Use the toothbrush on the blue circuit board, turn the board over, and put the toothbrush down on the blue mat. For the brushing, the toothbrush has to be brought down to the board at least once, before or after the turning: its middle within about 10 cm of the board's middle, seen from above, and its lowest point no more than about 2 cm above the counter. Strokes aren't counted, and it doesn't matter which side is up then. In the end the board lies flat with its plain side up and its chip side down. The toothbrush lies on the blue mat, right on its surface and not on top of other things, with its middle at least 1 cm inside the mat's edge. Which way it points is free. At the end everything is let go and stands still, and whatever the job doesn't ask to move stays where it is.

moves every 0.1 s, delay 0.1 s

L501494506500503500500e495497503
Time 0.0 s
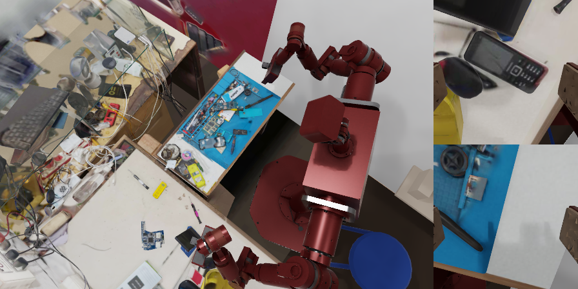C573 R561836443477597508537501593074e622822439 L488831246498600501535500594074e520813214

R501501498 L505480523500512502500e483488513
R501501498 L508466534499521503500e471478521
L511460534497525504500e466470525
L510464525495523505500e471471522
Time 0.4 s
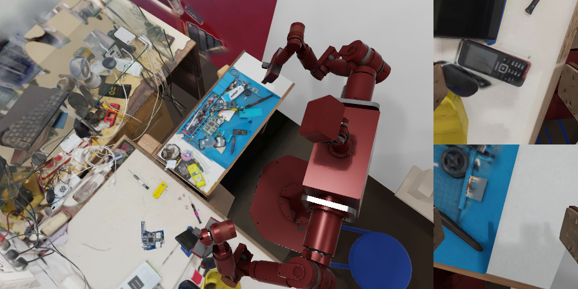C573 R561836443477597508537501593074e622822439 L490822255496600500553502585074e513808219

L506476514496516504500e481479515
L502490505498506502500e493492507
L501498502
L502500502
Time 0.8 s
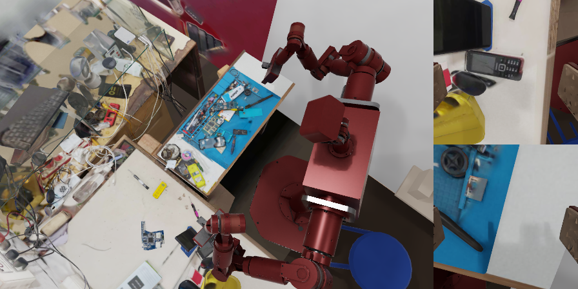C573 R561836443477597508537501593074e622822439 L492813260491600497566508574074e505800224

L501499501
L501499501
L501500502
L500501502e500500500
L497501505501502499500e500500500
L493502509502504498500e499498500
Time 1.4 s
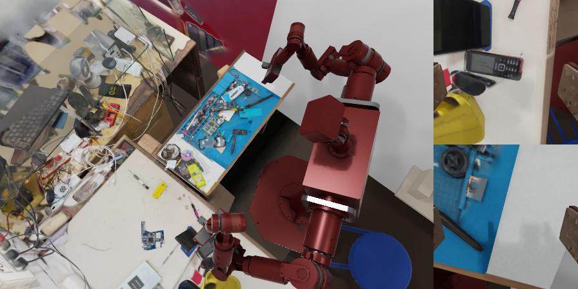C573 R561836443477597508537501593074e622822439 L492813260491600497568508573074e505800224

L489504512502504498500e498497500
L485506515502505497500e497496500
L481508518503506497500e496496501
L476510519504507497500e496495501
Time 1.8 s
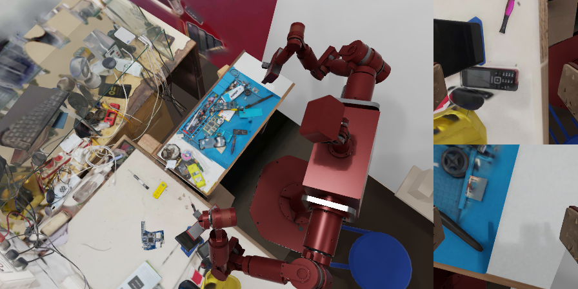C573 R561836443477597508537501593074e622822439 L487816267495600501574503568074e505799225

L471511518504508498500e495494501
L466513517503508499500e495493501
L461515515503508501500e495493501
L457516512503508502500e495493500
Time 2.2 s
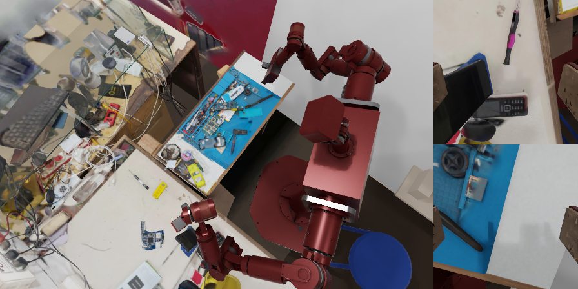C573 R561836443477597508537501593074e622822439 L473821274498600507582497557074e503797225

L454519507502508503500e495492500
L451520501501509505500e495493500
L450521495500510505500e495493501
L450521490499509506500e495493501
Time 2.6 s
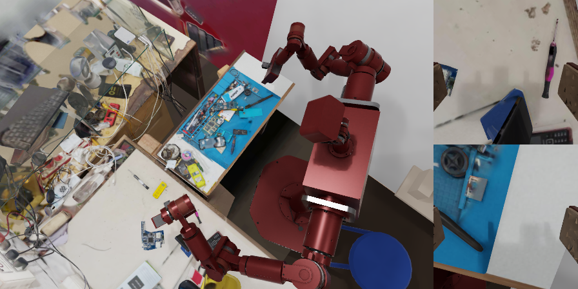C573 R561836443477597508537501593074e622822439 L453830276494599510589501545074e501794225

L451521485498509507500e495493500
L454521480496510507500e495493500
L457519477495509507500e495492501
L461518475494508506500e496493501
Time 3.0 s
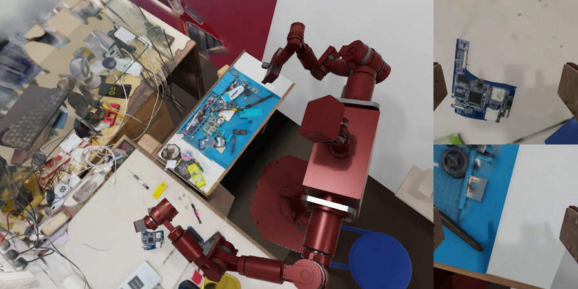C573 R561836443477597508537501593074e622822439 L432839269485599508595512530074e499791225

L466515474494509505500e496494501
L472512475494508505500e497495500
L477511477495506504500e498496499
L482509481496506503500e498496500
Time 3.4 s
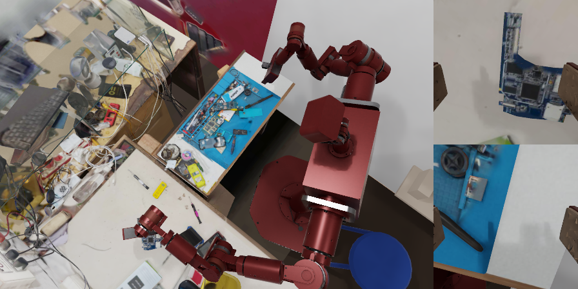C573 R561836443477597508537501593074e622822439 L418846258477597501596522516074e497788225

L488506485496504502500e499497501
L493503492498502501500e499498501
L497500498e499499501
hold
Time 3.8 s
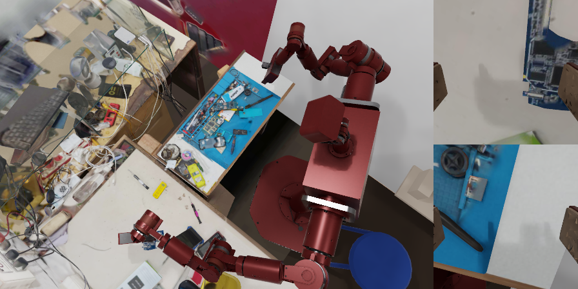C573 R561836443477597508537501593074e622822439 L413848252475597498596525510074e497787225

hold
hold
hold
L500505501499500500460
L500510501499500500460
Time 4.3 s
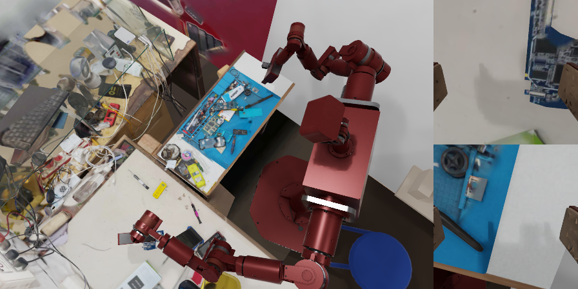C573 R561836443477597508537501593074e622822439 L413848252475597497596525511062e497787225

L500510501500501500460
L501509501500501500462
L501508501500500500483
L500507501
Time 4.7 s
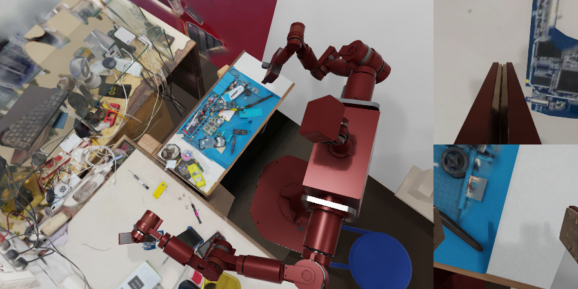C573 R561836443477597508537501593074e622822439 L412852252474597498596526510000e497788226

L500507500
L500507500
L500506500
L500505500
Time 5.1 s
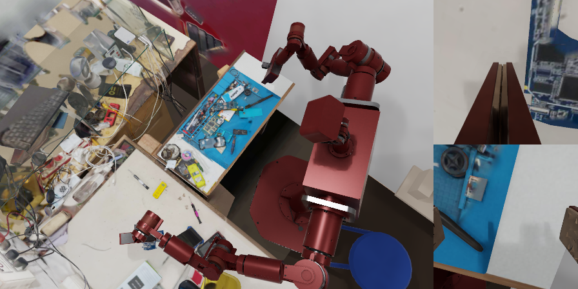C573 R561836443477597508537501593074e622822439 L412855252474597498596526510000e498789226

L500504501
L500504501
L500503500
L500502500
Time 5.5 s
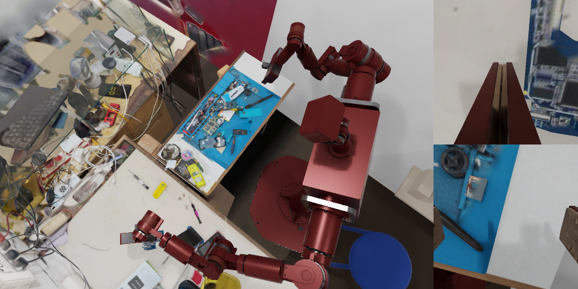C573 R561836443477597508537501593074e622822439 L412856252474597498596526510000e498789227

L500503500
L500503501
L500502501
L500502500
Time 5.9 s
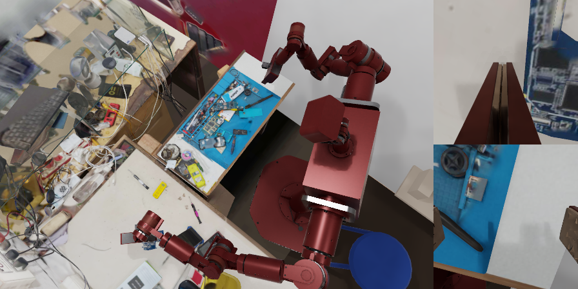C573 R561836443477597508537501593074e622822439 L412857252474597498596526510000e498789227

L500503500
L500503500
L500502500
L500502500
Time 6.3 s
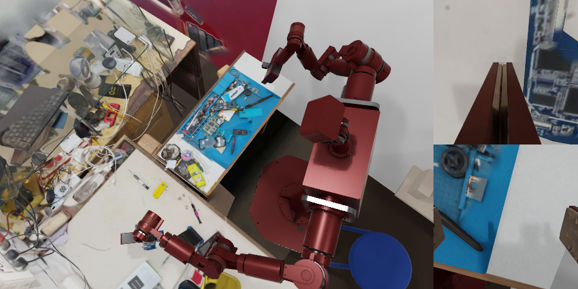C573 R561836443477597508537501593074e622822439 L412858252474597498596526510000e498789227

hold
L500502501
L500502501
L500502500
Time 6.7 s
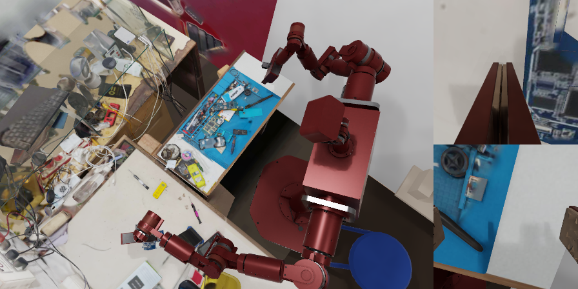C573 R561836443477597508537501593074e622822439 L412859252474597497596526510000e498790228

L500502500
hold
hold
hold
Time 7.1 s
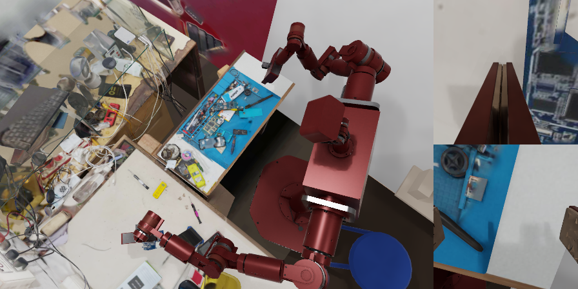C573 R561836443477597508537501593074e622822439 L412860252474597498596526510000e498790228

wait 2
L501502500
L502502500
L507502500501500498500
L513501501501500495500
L511501501500500496500
